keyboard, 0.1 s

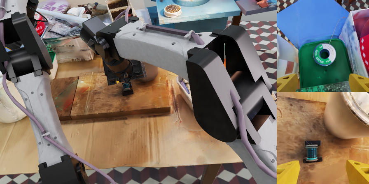R -89 461 462, 2 87 49, 99 -9 12, 57. L -476 396 613, -66 75 6, 11 2 99, 62. Camera 573, -9 76 64, 99 12 0

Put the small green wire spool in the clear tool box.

R> a7 f7 w4 L> x1
